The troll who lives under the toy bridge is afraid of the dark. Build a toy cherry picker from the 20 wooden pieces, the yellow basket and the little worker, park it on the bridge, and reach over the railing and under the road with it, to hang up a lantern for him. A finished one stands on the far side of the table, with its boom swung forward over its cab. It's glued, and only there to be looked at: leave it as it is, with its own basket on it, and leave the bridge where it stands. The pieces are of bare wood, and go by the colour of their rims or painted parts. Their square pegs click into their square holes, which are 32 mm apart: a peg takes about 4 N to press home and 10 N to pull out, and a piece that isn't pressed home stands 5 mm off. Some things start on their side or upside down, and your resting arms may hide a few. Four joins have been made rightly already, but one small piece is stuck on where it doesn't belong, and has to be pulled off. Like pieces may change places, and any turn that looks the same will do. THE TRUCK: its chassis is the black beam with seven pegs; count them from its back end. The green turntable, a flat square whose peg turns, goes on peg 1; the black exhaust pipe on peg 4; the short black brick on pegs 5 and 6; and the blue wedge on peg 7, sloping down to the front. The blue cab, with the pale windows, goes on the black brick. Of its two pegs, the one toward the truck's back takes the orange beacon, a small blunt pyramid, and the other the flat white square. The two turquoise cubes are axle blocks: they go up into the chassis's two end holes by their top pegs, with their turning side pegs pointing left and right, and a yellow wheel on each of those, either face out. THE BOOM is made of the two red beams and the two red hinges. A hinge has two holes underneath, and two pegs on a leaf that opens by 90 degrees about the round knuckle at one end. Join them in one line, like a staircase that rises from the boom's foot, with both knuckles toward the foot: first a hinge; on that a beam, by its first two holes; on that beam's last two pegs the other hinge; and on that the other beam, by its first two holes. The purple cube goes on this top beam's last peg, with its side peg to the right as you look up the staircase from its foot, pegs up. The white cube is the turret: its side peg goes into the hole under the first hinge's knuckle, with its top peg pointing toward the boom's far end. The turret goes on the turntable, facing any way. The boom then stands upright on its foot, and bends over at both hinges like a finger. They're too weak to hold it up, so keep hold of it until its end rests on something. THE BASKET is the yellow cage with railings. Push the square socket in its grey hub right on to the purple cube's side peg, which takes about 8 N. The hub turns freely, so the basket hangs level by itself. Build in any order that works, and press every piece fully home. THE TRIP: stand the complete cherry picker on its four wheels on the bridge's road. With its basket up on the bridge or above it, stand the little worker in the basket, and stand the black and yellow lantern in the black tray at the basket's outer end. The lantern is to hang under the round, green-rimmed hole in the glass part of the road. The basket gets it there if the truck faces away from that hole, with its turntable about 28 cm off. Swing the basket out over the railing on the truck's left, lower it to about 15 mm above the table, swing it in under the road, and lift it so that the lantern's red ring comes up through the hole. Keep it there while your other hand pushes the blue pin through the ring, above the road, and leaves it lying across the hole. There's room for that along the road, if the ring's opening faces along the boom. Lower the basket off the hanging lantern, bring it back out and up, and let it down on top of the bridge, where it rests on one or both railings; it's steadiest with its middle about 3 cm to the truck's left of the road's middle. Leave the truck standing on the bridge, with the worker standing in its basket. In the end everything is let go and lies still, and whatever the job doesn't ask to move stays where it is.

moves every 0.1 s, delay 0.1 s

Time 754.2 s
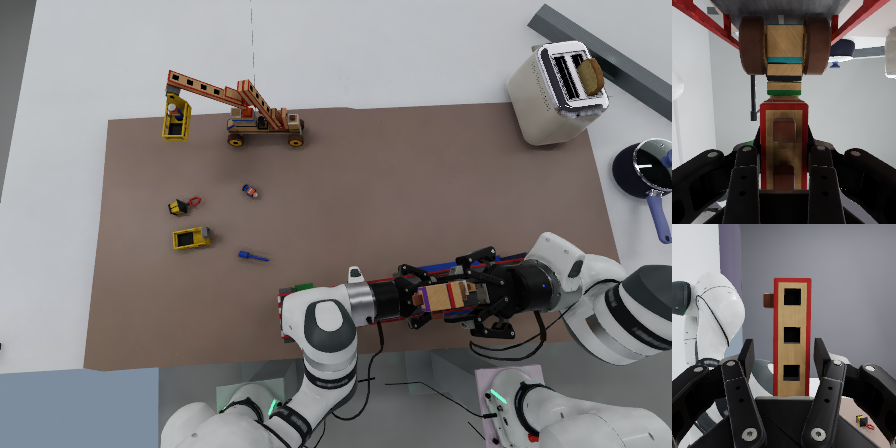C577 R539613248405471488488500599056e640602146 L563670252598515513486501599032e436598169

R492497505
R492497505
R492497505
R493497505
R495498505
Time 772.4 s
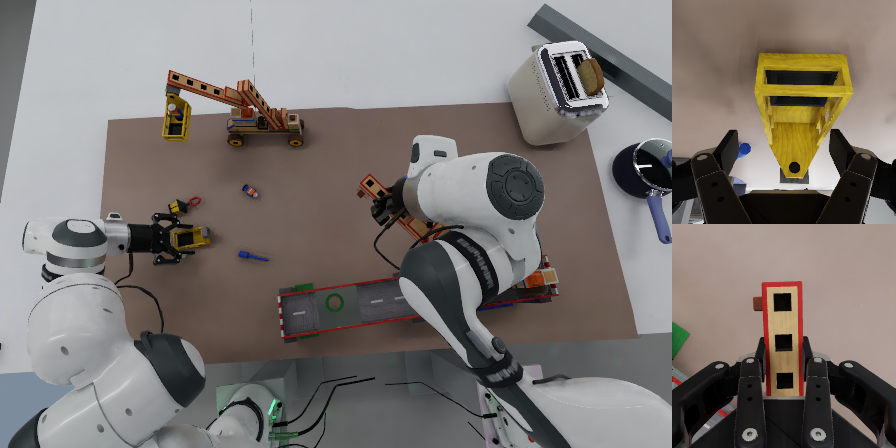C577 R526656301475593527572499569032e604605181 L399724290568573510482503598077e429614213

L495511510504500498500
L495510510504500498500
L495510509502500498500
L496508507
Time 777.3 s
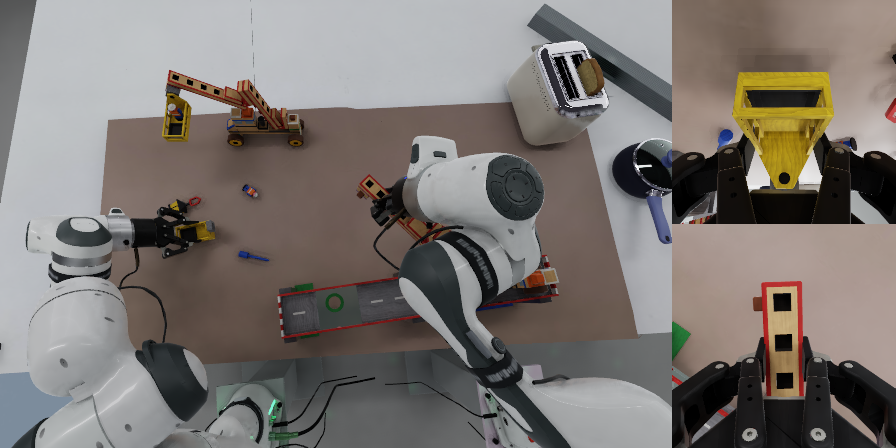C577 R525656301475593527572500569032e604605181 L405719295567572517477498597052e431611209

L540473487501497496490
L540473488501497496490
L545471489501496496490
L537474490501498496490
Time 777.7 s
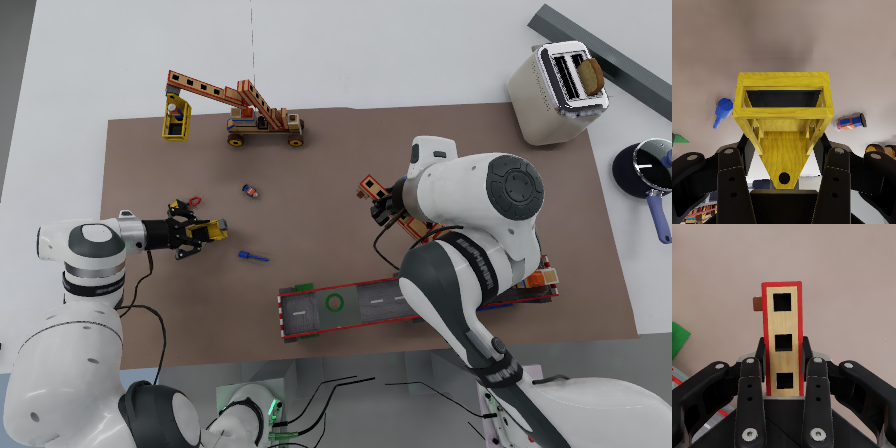C577 R525656301475593527572500569032e604605181 L414714294567571521473497596052e432605199

L539472490501497496490
L541471490502497496490
L546469491502496496490
L538473491502498496490
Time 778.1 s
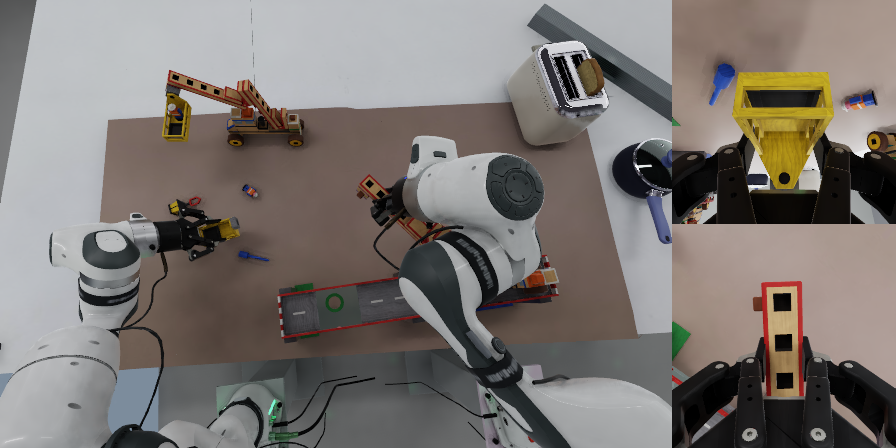C577 R525656301475593526572500569032e604605181 L425709294567570525468496595052e430601187

L539471490502498496490
L539470490502497497490
L544468491502497497490
L537472491501498497490
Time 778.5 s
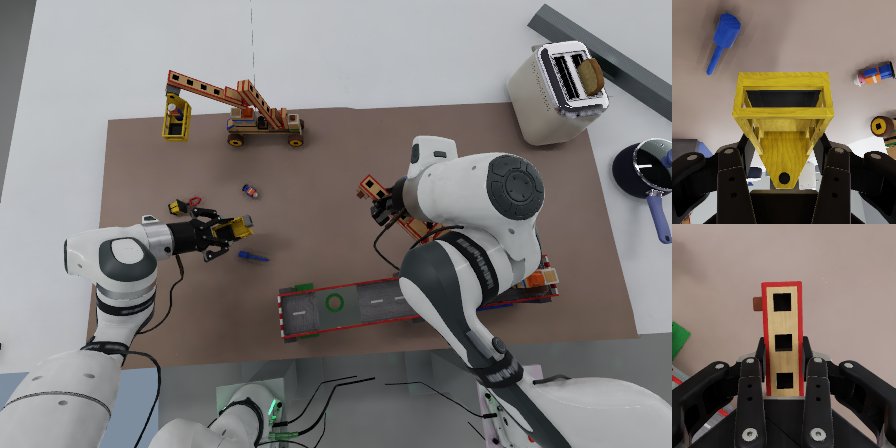C577 R525656301475593526572500569032e604605181 L436704294567568529464495593052e427599177

L537471491502498497490
L537470491502497497490
L542469492502496497490
L535473492501498497490e495501470
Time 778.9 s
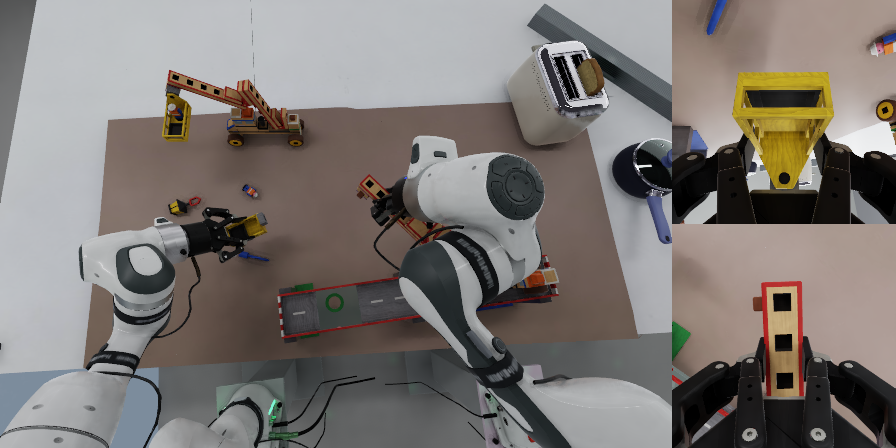C577 R525656301475593526572500569032e604605181 L447698293566567533460494591052e425599168

L537472492502497496490
L537471493502497496490
L541468494502495496490
L534472495502496495490
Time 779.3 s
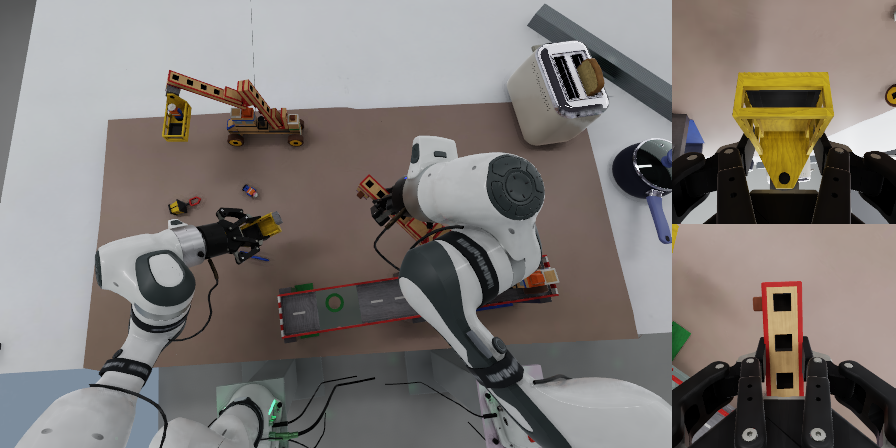C577 R525656301475593526572500569032e604605181 L457693293565567536457493590052e424599162

L536471495502496495490
L539470495503496494490
L545468495503495494490
L537473494502496494490
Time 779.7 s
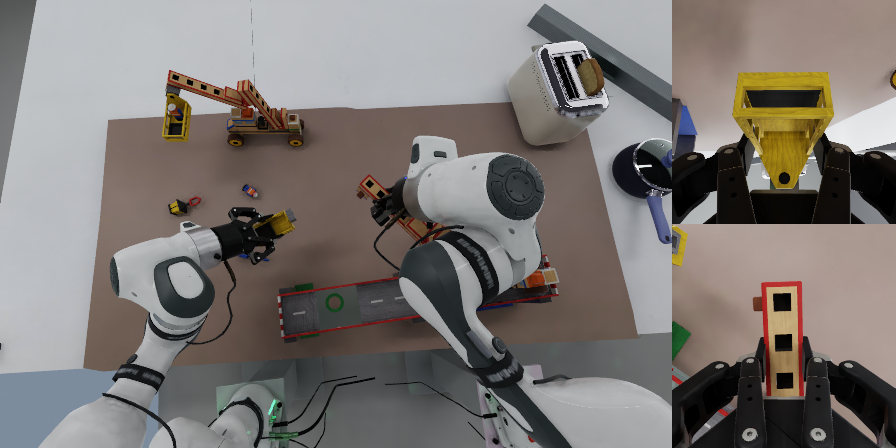C577 R525656301475593526572500569032e604605181 L467687293564566540453492588052e424599158

L538472494502496495490
L539471494502496495490
L544468495502495494490
L537473494501497494490
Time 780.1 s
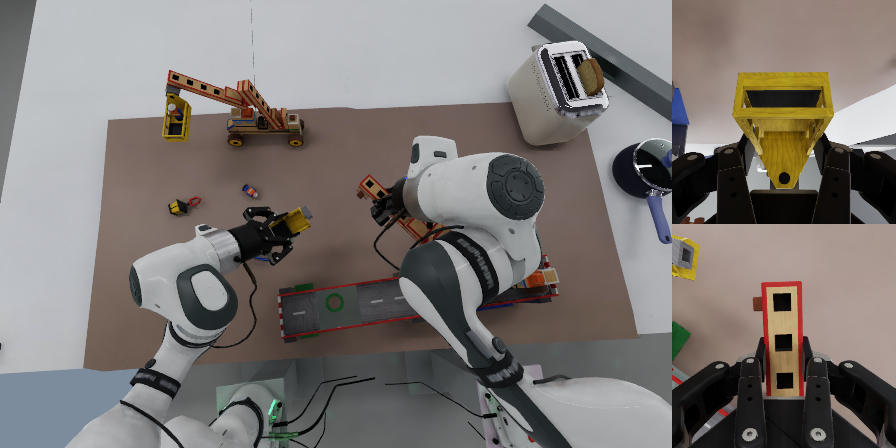C577 R525656301475593526572500569032e604605181 L476683292563565544449491586052e424599156

L534476494501497495490
L530478494501497495490
L530477495501497495490
L529478494501498495490
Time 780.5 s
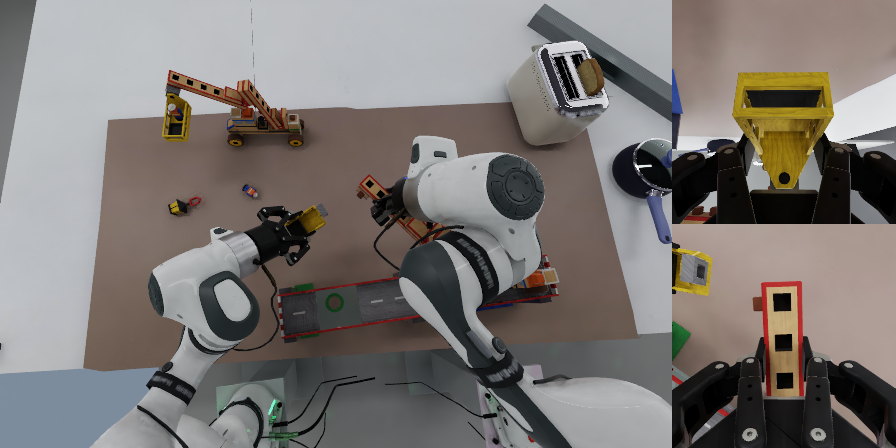C577 R525656301475593526572500569032e604605181 L486677292561563548445490583052e425599154

L525480495501499495490
L520482495500499495490
L518483496500499495490e504500493
L517483497500500495490
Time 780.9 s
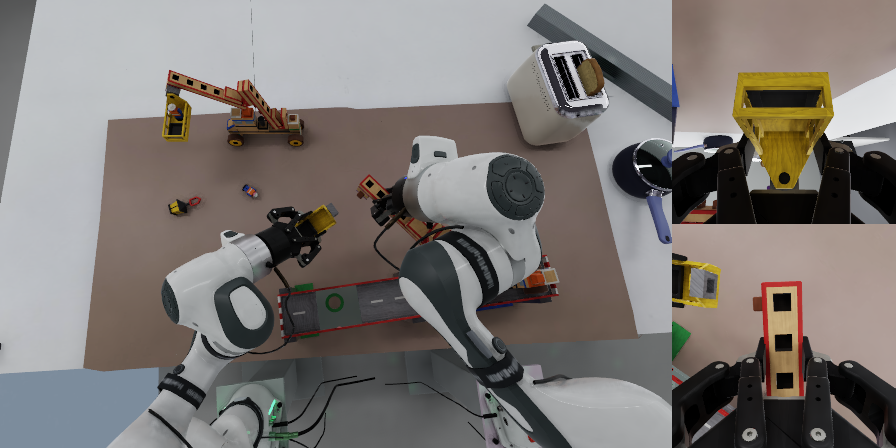C577 R525656301475593526572500569032e604605181 L492675291560562550443490582052e425599154

L516483497500500496490
L514483499500499496490
L513483499500499496490
L512484500500499496490
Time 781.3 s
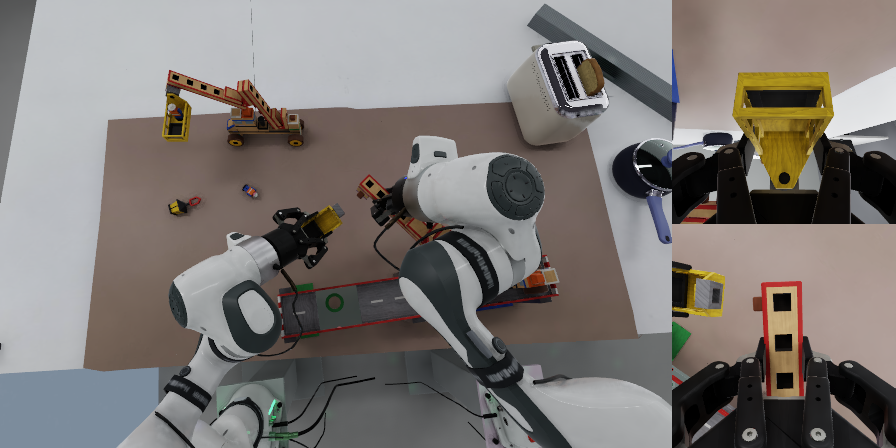C577 R525656301475593526572500569032e604605181 L495673291560561551442490581052e426599154

L509485499500500496490
L507487500500500496490
L506488500500501496490
L506488500500501496490
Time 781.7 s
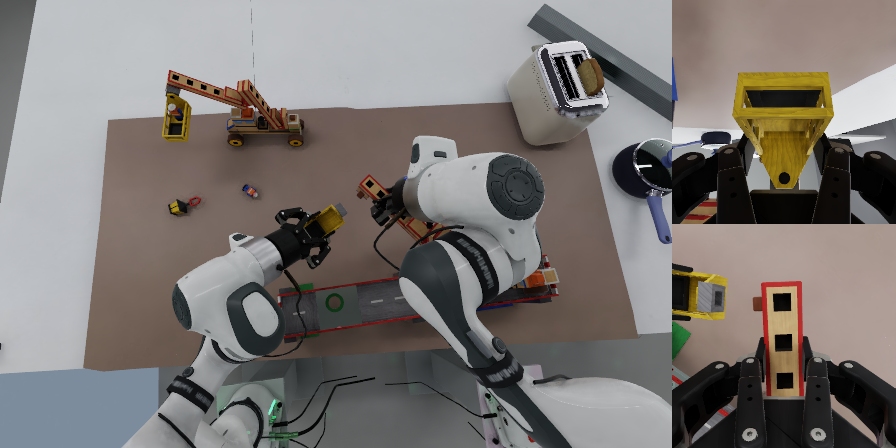C577 R525656301475593526572500569032e604605181 L496673291560561552442490580052e426599153

L506488499500501496490
L505490499500501497490
L504493498
L502496498
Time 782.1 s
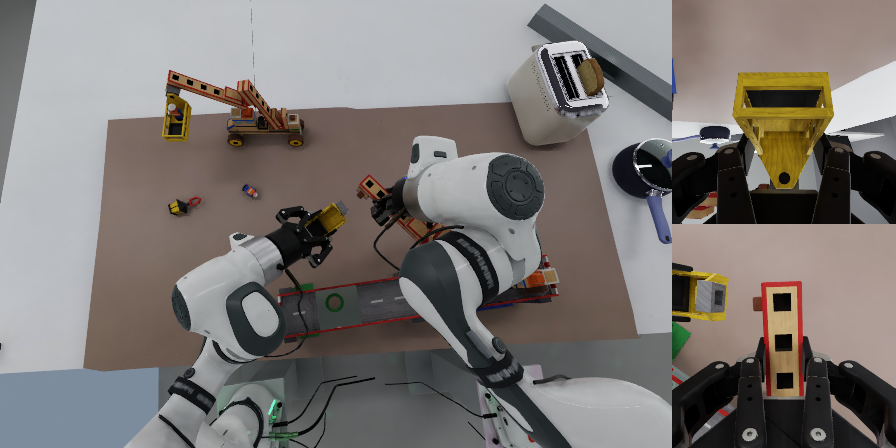C577 R525656301475593526572500569032e604605181 L497670291561560552441491580052e427599153

L500499498
hold
hold
hold
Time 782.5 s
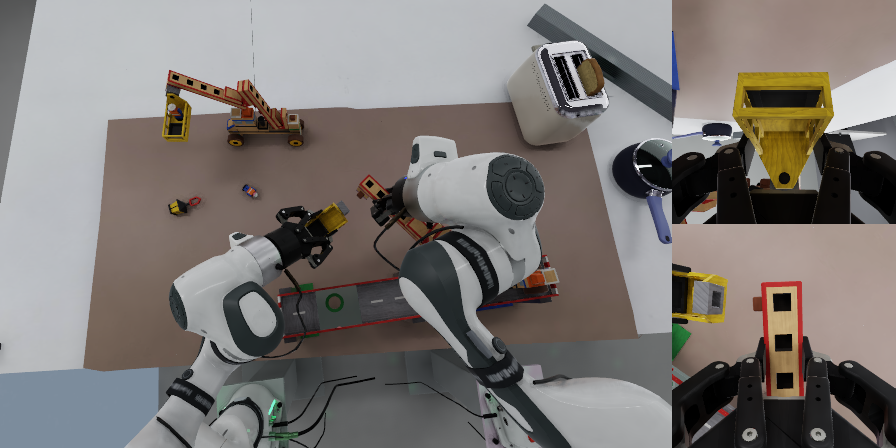C577 R525656301475593526572500569032e604605181 L498669291562559551441492581052e427599152

hold
L503502502
L506502505
L509502508
L511502511
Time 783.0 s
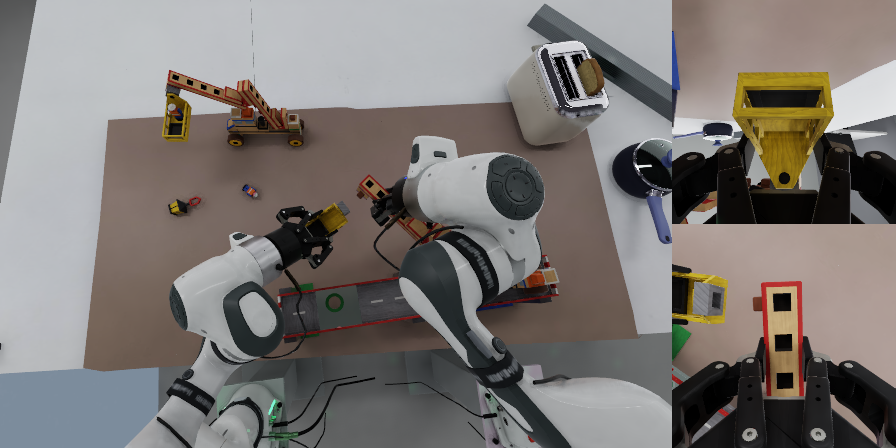C577 R525656301475593526572500569032e604605181 L498669291563559551442492581052e427599152

L512502513
L512504514501500501490
L512506516
L513508518
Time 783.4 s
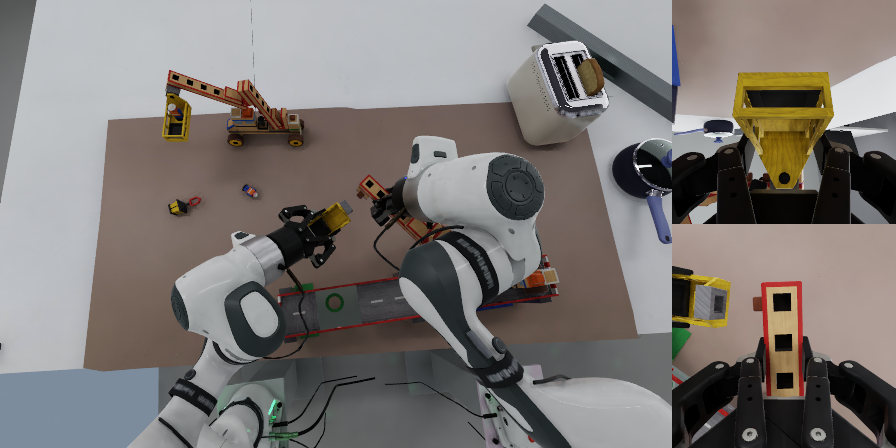C577 R525656301475593526572500569032e604605181 L500668291564558551442492581052e427599153

L511508518
L511508517
L510508517
L508508515
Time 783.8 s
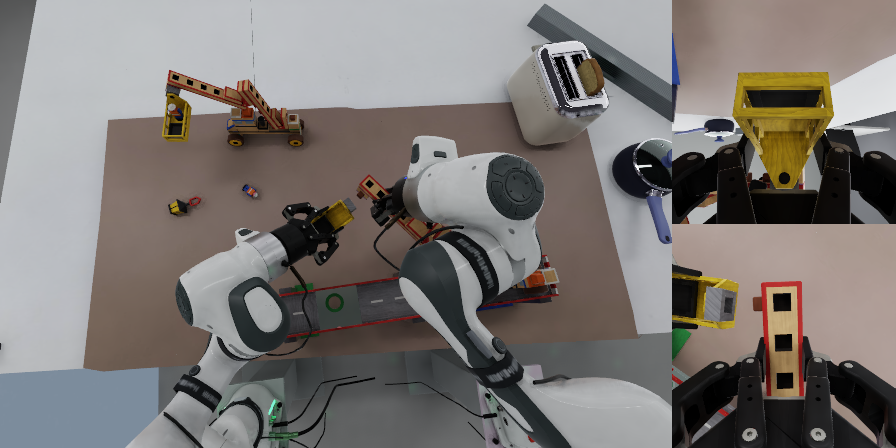C577 R525656301475593526572500569032e604605181 L501668292564557551443492581052e428599155

L507508514
L506508513
L505508512
L505507511
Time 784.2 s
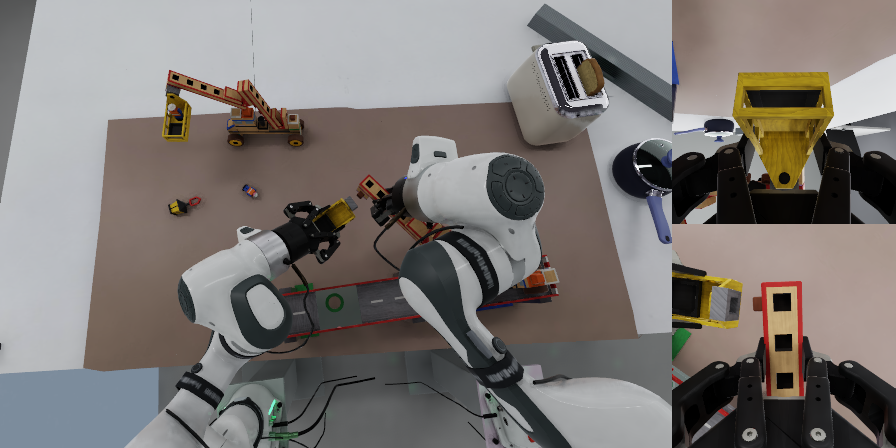C577 R525656301475593526572500569032e604605181 L502668293564557551443492581052e429598156

L505507511
L505507511
L503506509
L501503506
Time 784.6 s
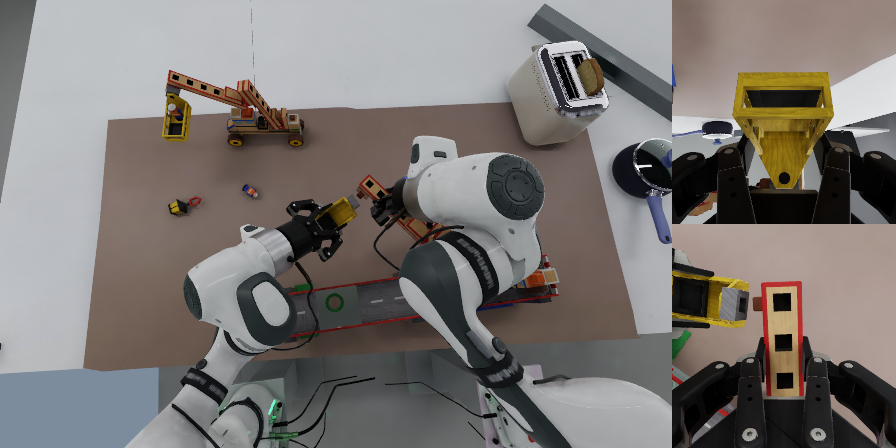C577 R525656301475593526572500569032e604605181 L503669295563558551442491581052e430598158

L499500503
L498498500
L498497498
L499498496
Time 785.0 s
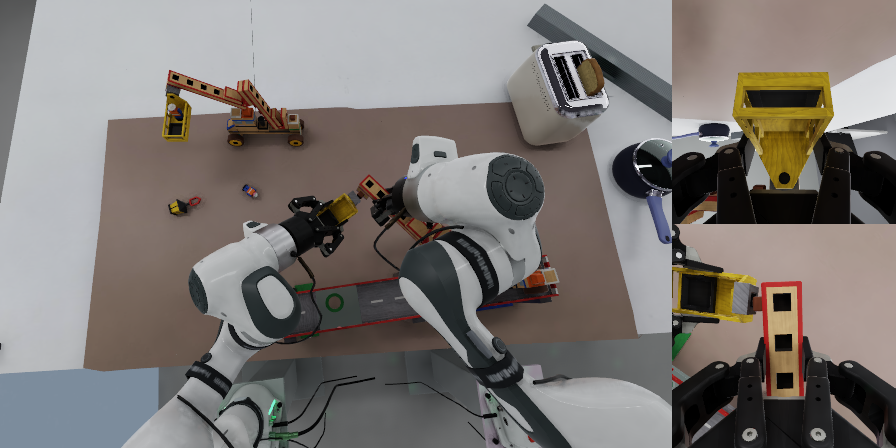C577 R525656301475593526572500569032e604605181 L504670297562559552441491581052e431598160

L499498496
L499498496
L499498496
L499498496
L499498496
L499498496
L499498496
L499499496
L499500496
L500501496
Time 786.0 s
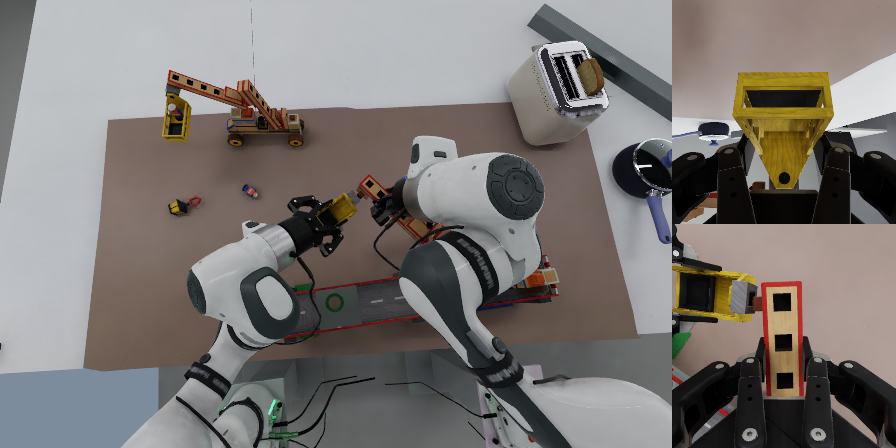C577 R525656301475593526572500569032e604605181 L503669297562558552441490581052e431598160

L500501497
L500501498
hold
hold
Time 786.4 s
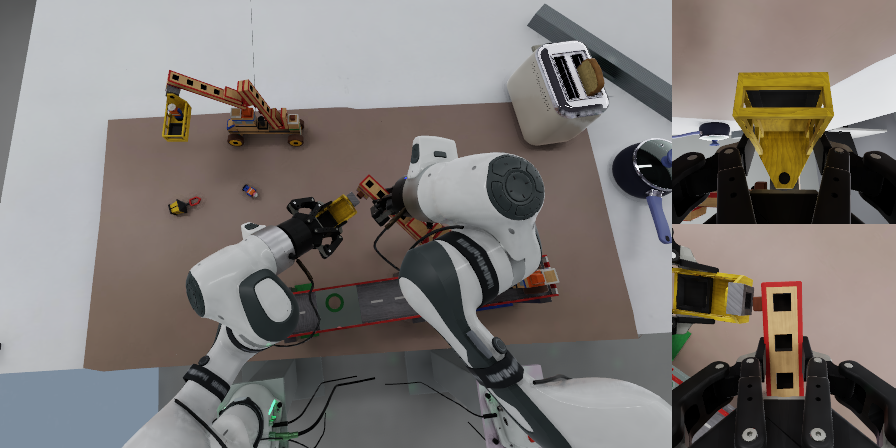C577 R525656301475593526572500569032e604605181 L503670296562558552442491581052e430598159

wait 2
L502500501
L504500502
L504500503
L504500504
L503500505
L504500506
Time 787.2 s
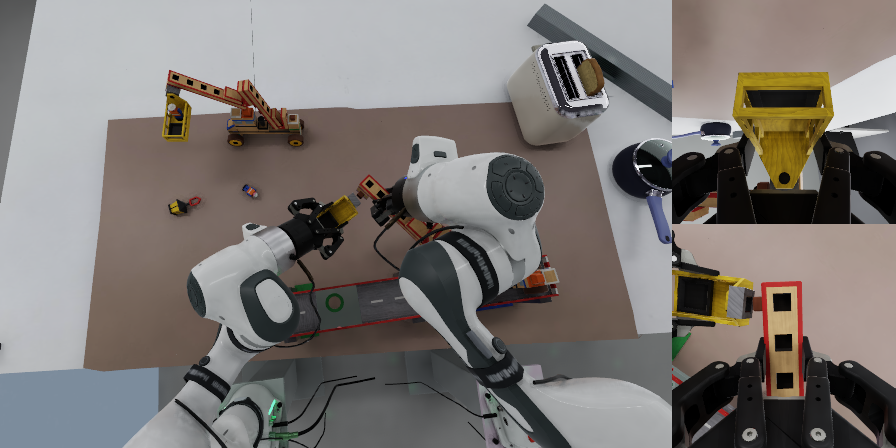C577 R525656301475593526572500569032e604605181 L504670295563558552442491581052e430598159

L504500506
L505500507
L505499507
L505498507
L505498507
L505497507
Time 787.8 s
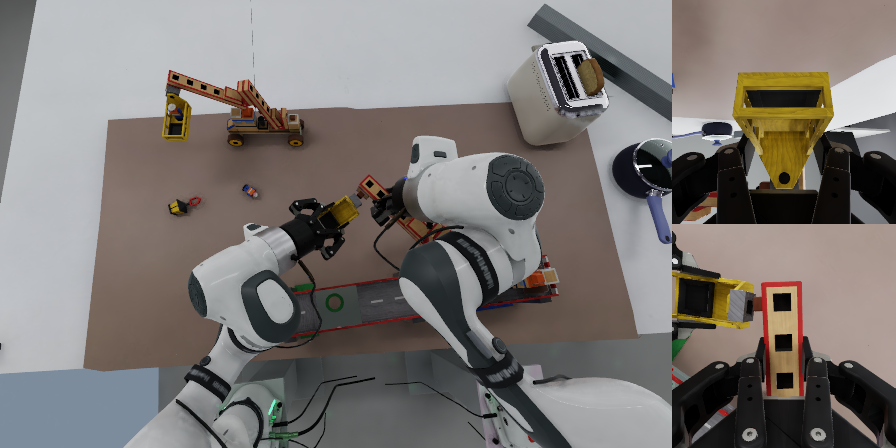C577 R525656301475593526572500569032e604605181 L504670295563558551442491581052e430598159

L505497507
L505497506
L505497506
L505497506
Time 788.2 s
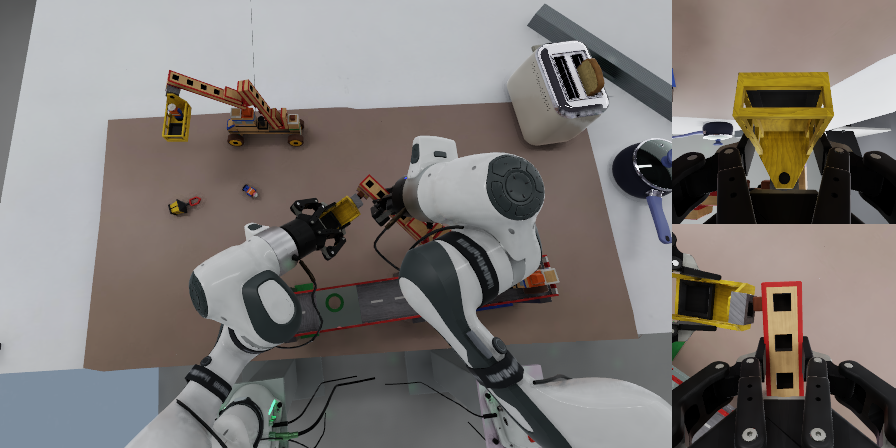C577 R526656301475593526572500569032e604605181 L505669295563558551443490581052e430598159

L505496506
L504496505499497501490
L504495505498496502490
L504495504497494503490
L503495503496493504490
R498501499 L503495503496493505490
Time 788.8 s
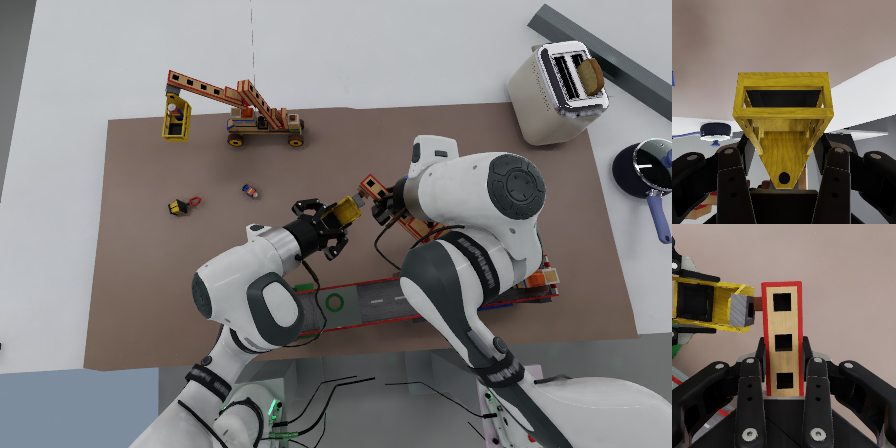C577 R526656301475593527572499569032e604605181 L506669295561560551441492580052e431598159

R498501499 L502495502496492505490
R497501498 L501495501496492505490
R497501498 L501495501496491505490
R497501498 L501495501497492505490
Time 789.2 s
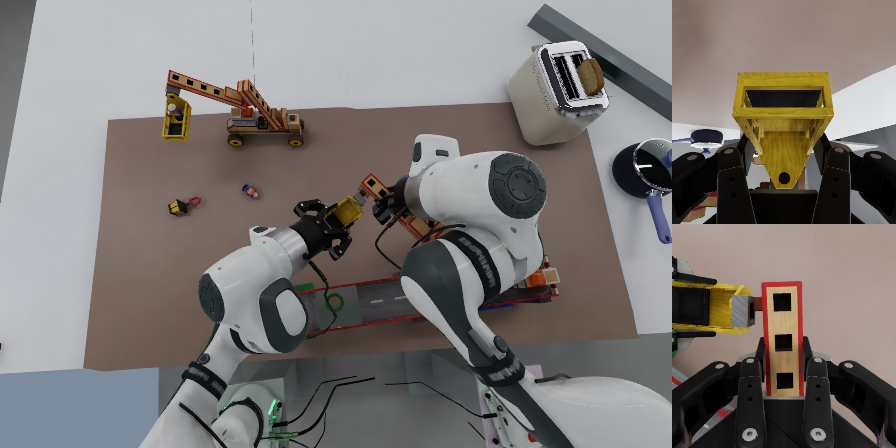C577 R526656301475593527572499569032e604605181 L506668294556565552436493577052e433598157

R497501498 L501496501497492505490
R497501498 L500496502497493504490
R497501498 L500497502498494503490
R497501498 L500497503498496503490
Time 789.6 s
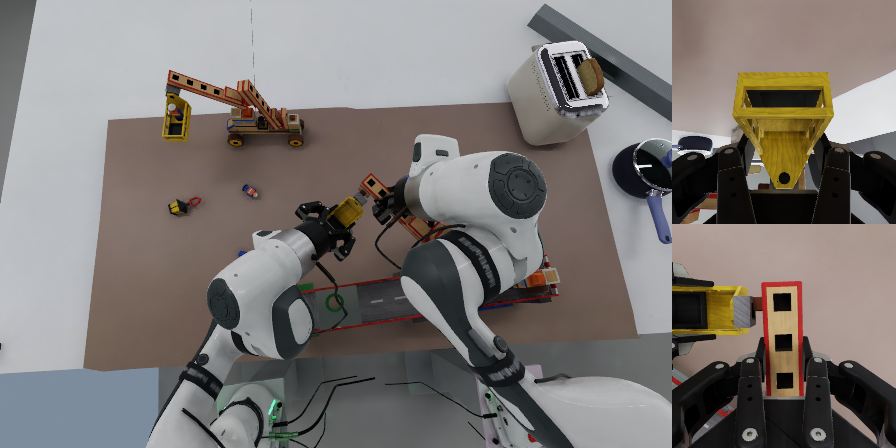C577 R526656301475593527572499569032e604605181 L507667293550568553432493573052e436598154

R497501498 L500498504499497502490
R497501498 L500498504499497502490
R497501499 L500498504
R498501499 L500498505
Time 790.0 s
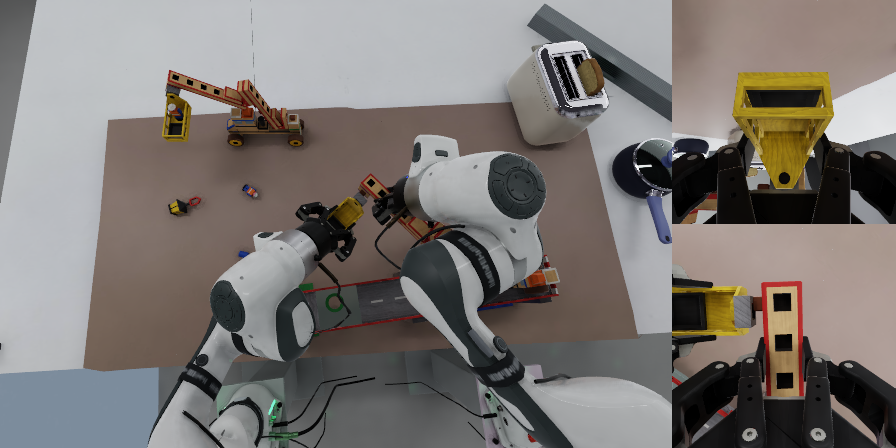C577 R526656301475593527572499569032e604605181 L507667293548569554431492572052e436598154

R498501499 L500498505
R498501499 L500498505
R498501499 L500498505
R498501499 L500498505
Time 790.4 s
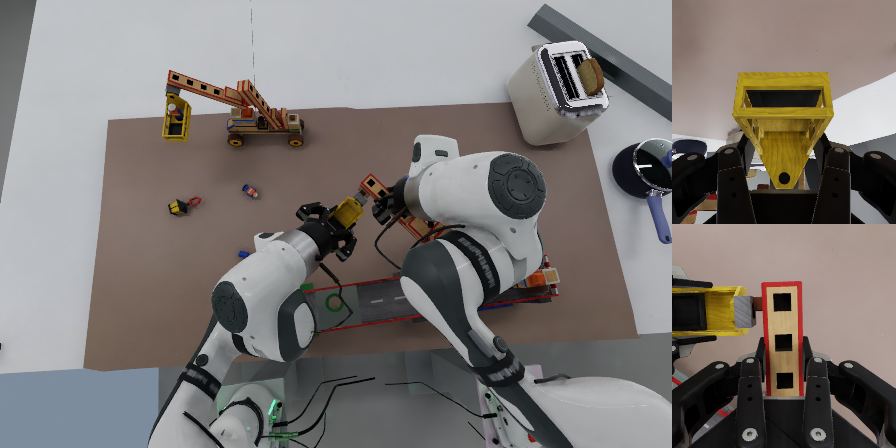C577 R526656301475593527572499569032e604605181 L507667293547570554430492571052e437598153

R498501499 L500499505
R497501499 L500499505
R497501499 L499500502500500499490
R498501499 L498501500
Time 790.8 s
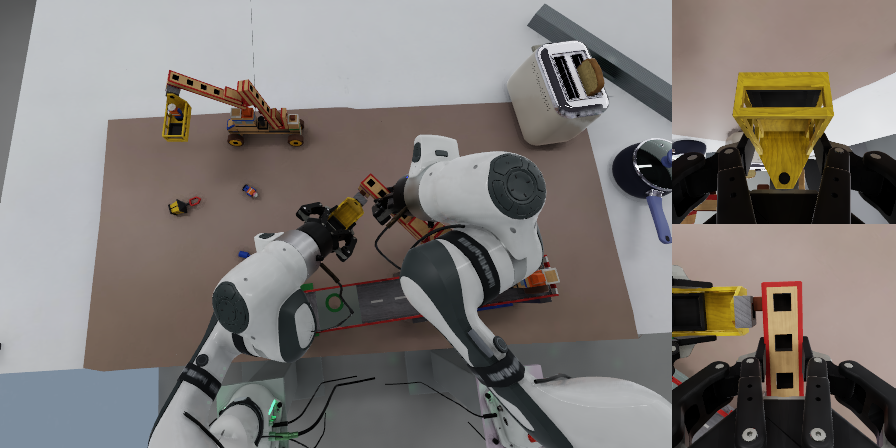C577 R526656301475593527572499569032e604605181 L507667293547570554430492571052e437598153

R498501499 L497501498501500499490
R498501499 L496501498
R498501499 L494501498
R498501499 L494501500
L494501502
L495501502
L496501502
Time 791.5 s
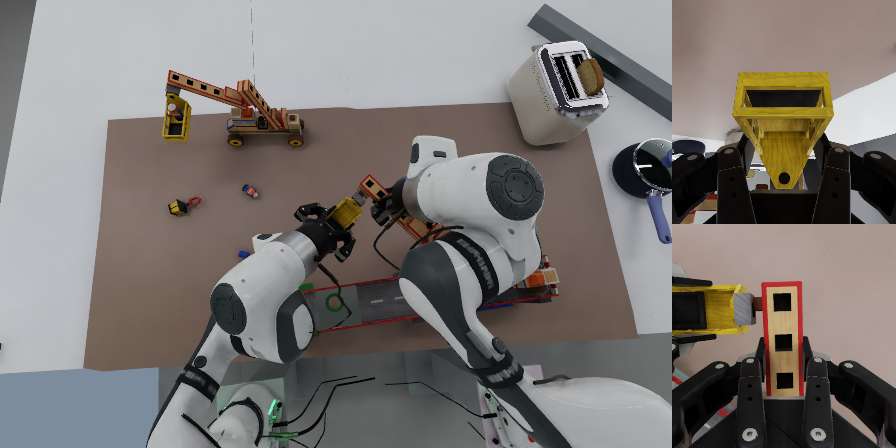C577 R525656301475593527572499570032e604605181 L506667293546570554430492570052e437598153

L497501501
L498502501
L498502501
L498502501
hold
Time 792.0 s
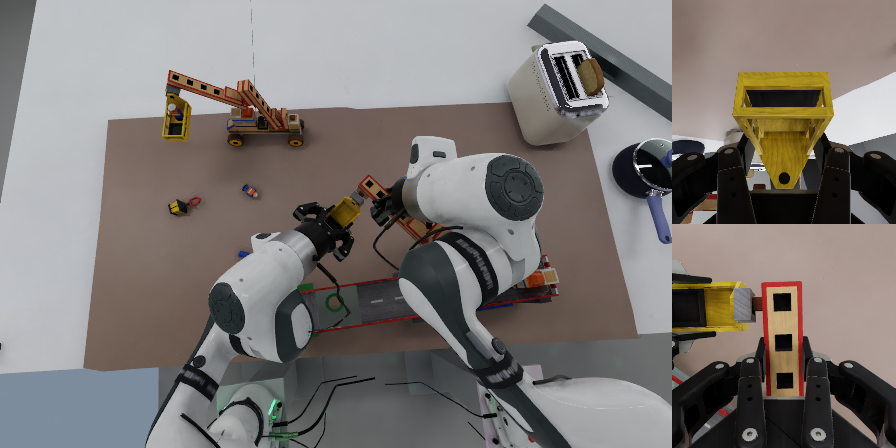C577 R525656301475593526572499570032e604605181 L505667293546570555430491570052e437598153

hold
R502500501 L502502499
R502500501 L502501499
R502500501
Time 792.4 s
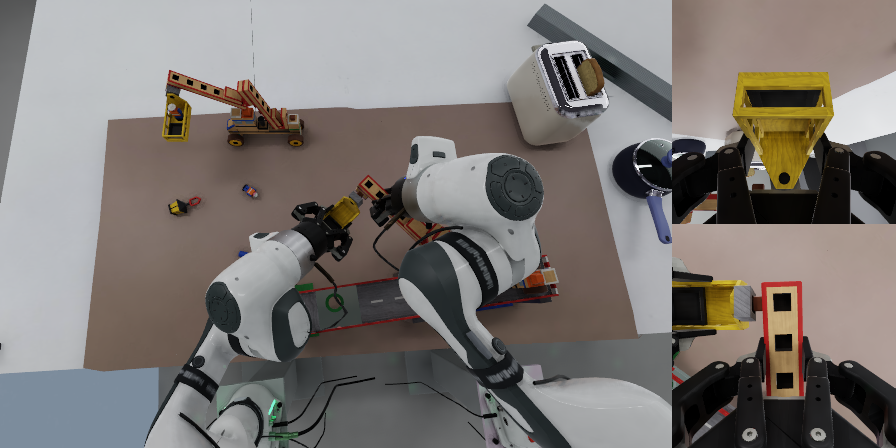C577 R525656300475593526572500570032e604605181 L505667293547569555430492571052e436598153

R502500501
R502500501
R502500501
R502500501
R502501501
R502501501
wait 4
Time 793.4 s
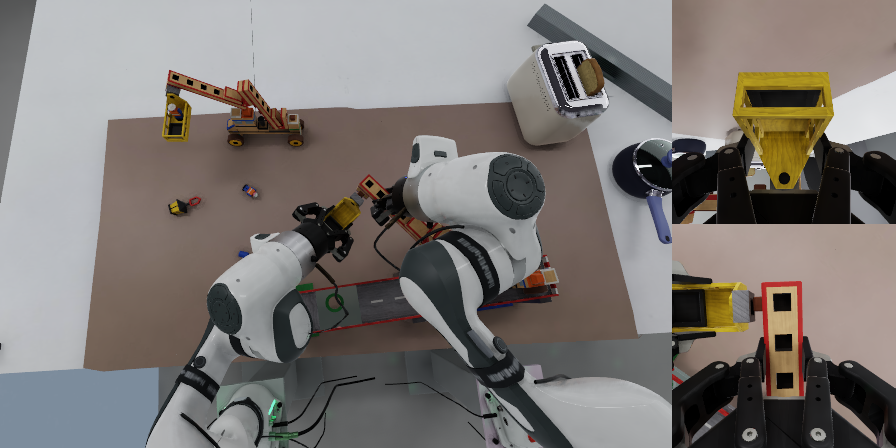C577 R525656301474593526572500569032e604605181 L505667293547569555430492571052e436598153

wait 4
L498500501
L497500501501499500490
L497500502
L498501501
L499502501
L500502501
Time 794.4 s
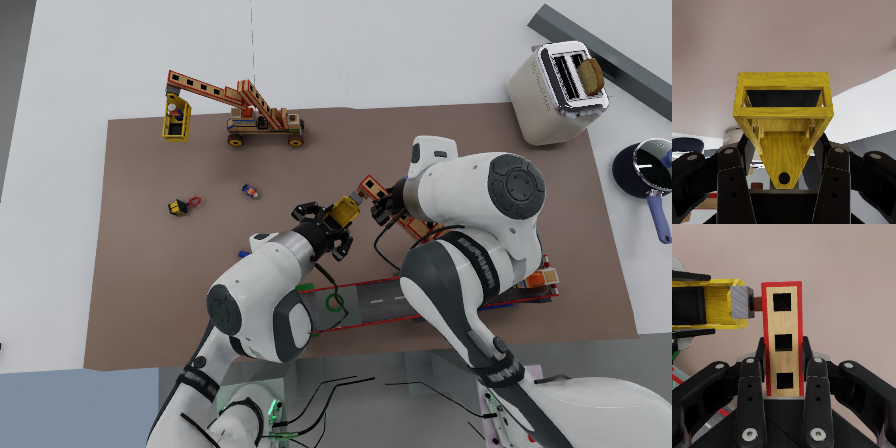C577 R525656301475593526572500569032e604605181 L505667294547568556429491570052e436598153

L502502501
L502502502
L503501502
L504501503
L505501503
L506501504
L505501504
L505501505
L504501505
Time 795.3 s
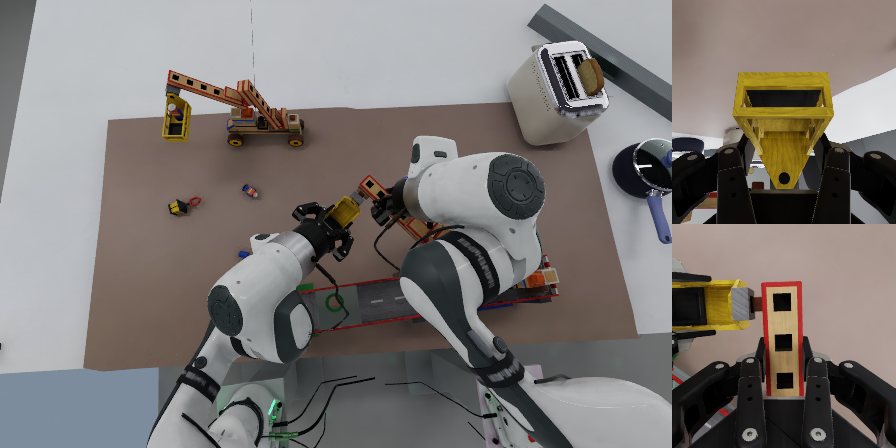C577 R525656301475593526572500569032e604605181 L505667294547568556429491570052e436598153

L504501505
L504501505
L504501505
L504501505
L503501505
L503501505
R498499500 L502500504
R497498499 L501500503
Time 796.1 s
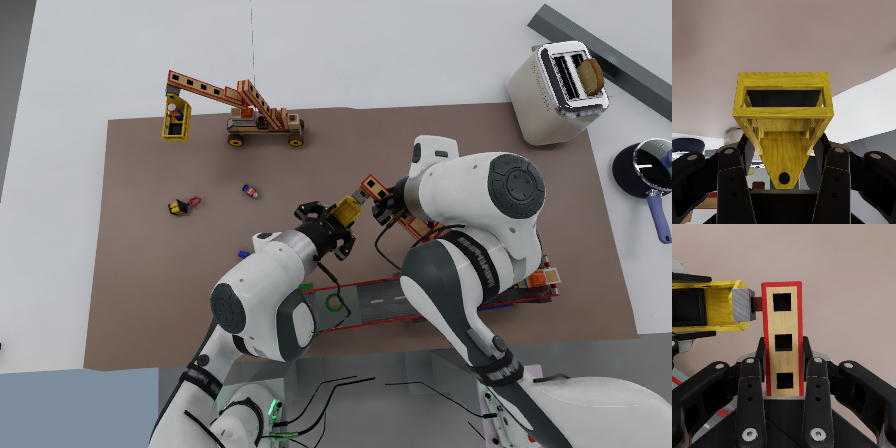C577 R526657301475593526572500569032e604605181 L506667294547568556430491571052e437598154

R496498498 L500499502
R496498498 L499499502
R496498498 L499499502
R496498498
R496498498
R496498497
R497498497 L499500500
R497498497 L498500499500501500490
R497498497 L496501497
R497498497 L494502496
R497498497 L494503496
R497498497 L494504497
R497498497 L495504497
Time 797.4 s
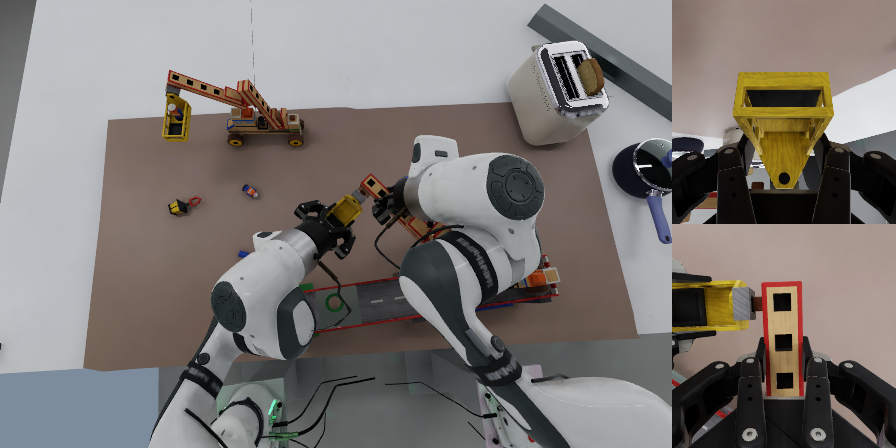C577 R526657301475593527572499569032e604605180 L506667295547568556429491570052e437598154

R497498498 L496504497
R498498498 L496503496
R498498498 L496503496
R498498498 L496503496
R498498498 L496503496
R498498498 L496503496
R498498498 L496503496
R498498498 L496503496
R498498498 L496503496
R498498498 L498504498
R498498498 L499505499
R498498498 L499505499
R498498498 L500505500
R498498498 L501505499
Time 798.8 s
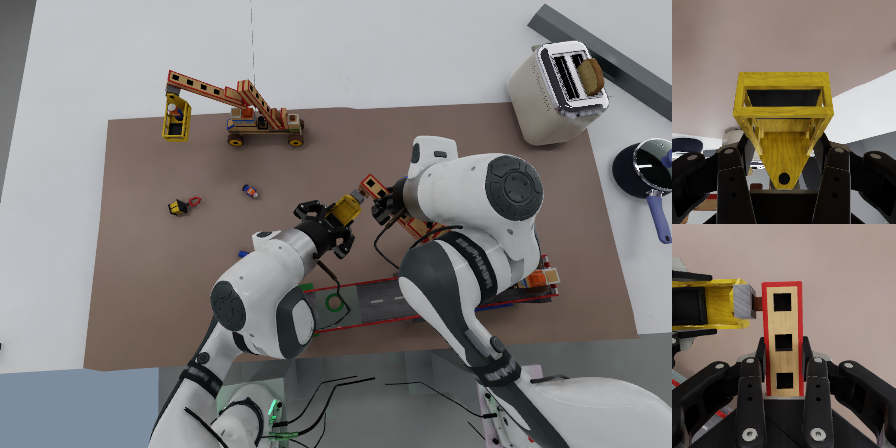C577 R526657301476593527572499569032e604605180 L505668295547569556429492570052e437598155

R498498498 L501505499
R498498498 L502504499
R499498498 L501503499
R499498498 L502503500
R499498498 L502504500
R499498498 L502504500
R499498498 L502504500
R499498498 L502503500
R499498498 L502503500
R499498498 L502503500
R499498498 L502503500
R499498498 L502503500
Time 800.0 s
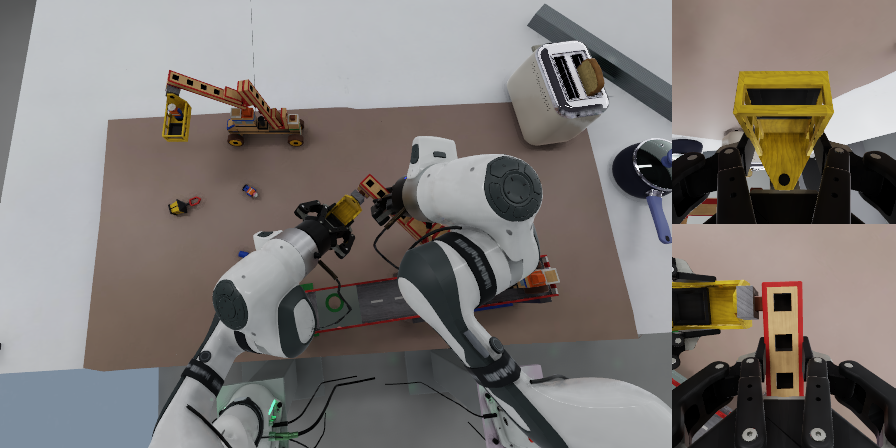C577 R526657301476593527572499569032e604605180 L506669295547569555429492570052e437598155

R499498498 L502503500
R499498498 L502503500
R499498498 L502503500
R499498498 L501503500
R499498498 L501502500
R497498496 L503501502502501499490
R496499495 L504499504
R493500491497499501490 L506497505
R491501488496498502490 L508495506
R488502484495498502490 L510493508503501498490
R485503480495497502490 L512490510503501498490
R482504477494496503490 L514489511503499498490
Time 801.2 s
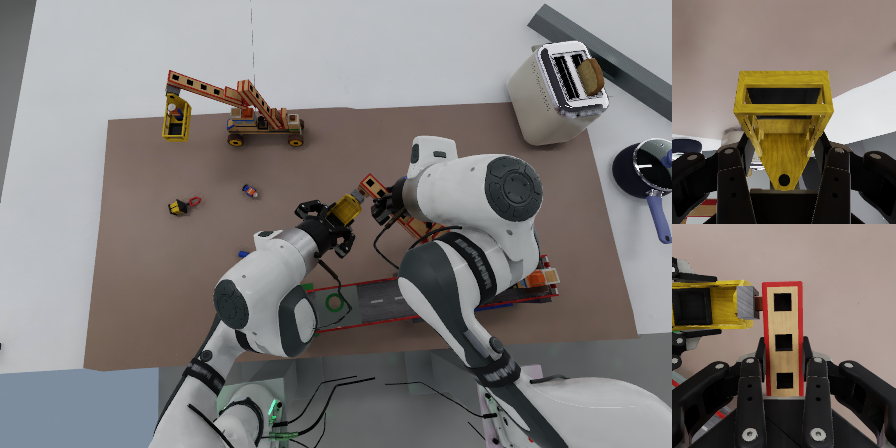C577 R526656301475593527572499569032e604605180 L506669295547569556429491570052e437598156

R479505473493496503490 L517488511503498498490
R479505473493496504490 L517488510503496498490
R479505472493496503490 L517487508503495498490
R480508472492496503490 L516485507503497498490
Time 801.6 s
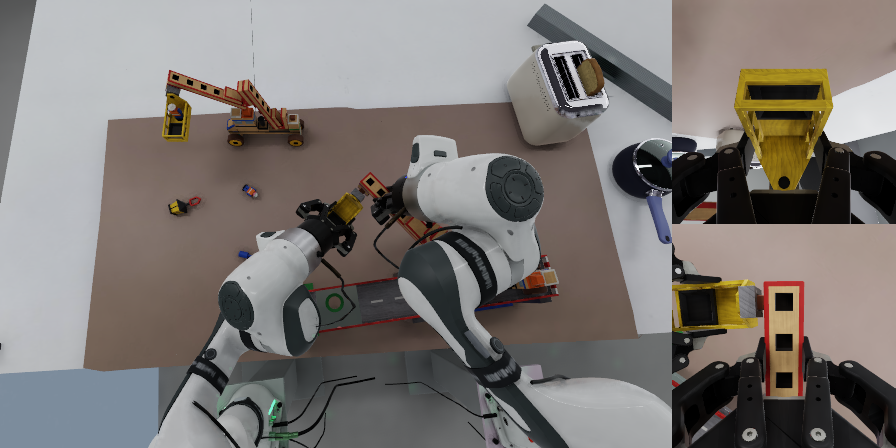C577 R525656301475593528572498569032e604605180 L507669297545568558427492567052e438598157

R481510472492496503490 L514482506504499499490
R484510474492497503490 L512482505503503499490
R484510474492497503490 L511482506503505499490
R483508475492497503490 L510484506503508499490
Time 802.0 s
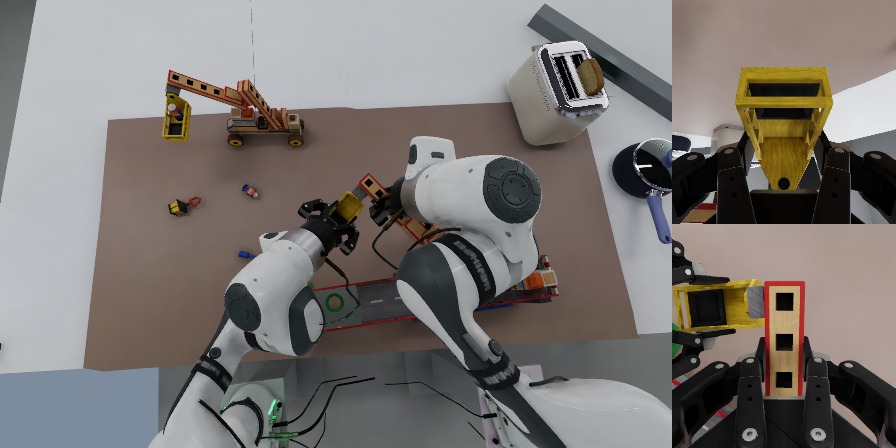C577 R525656301475593528571498570032e604605180 L507670297544568559425492566052e439598157

R483507475492497504490 L509486507503511499490
R483507475492497504490 L510487507502511499490
R484508475492497504490 L511487507502511498490
R484509475492497503490 L512485506502506498490
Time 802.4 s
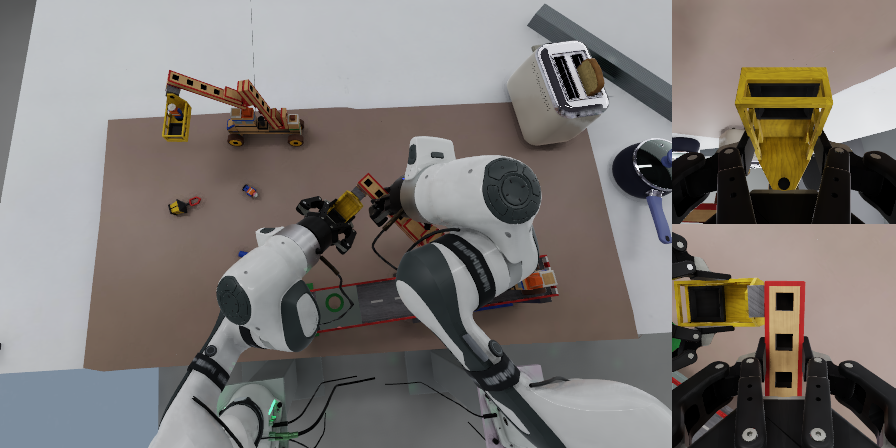C577 R524655301475593528571498570032e604605180 L506669298547568556429491570052e438598158

R485511474492497503490 L513484504503503498490
R485511474492497503490 L514485503503500498490
R485510474492497503490 L514486502503499499490
R488508479493498503490 L512489500
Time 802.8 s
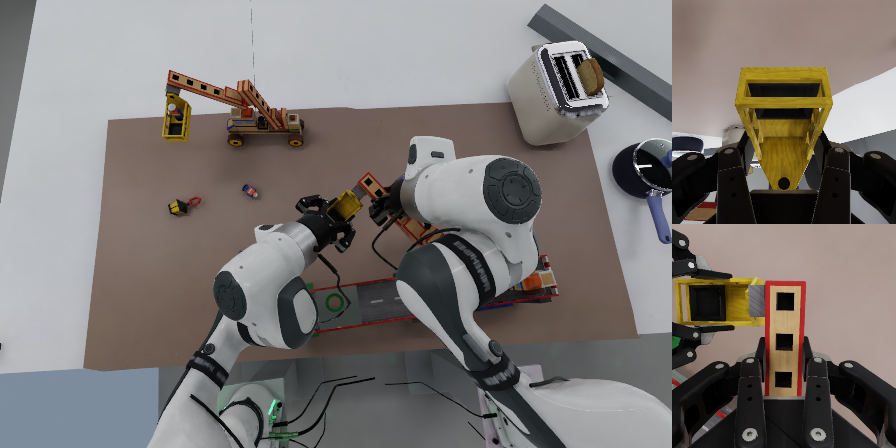C577 R524655301475593528571498570032e604605180 L506669298548568556430492571052e437598159

R491507482494499502490 L509492499502499500490
R493506485494499502490 L508494498
R493506486495499502490 L507494497
R495505488495500502490 L506495497
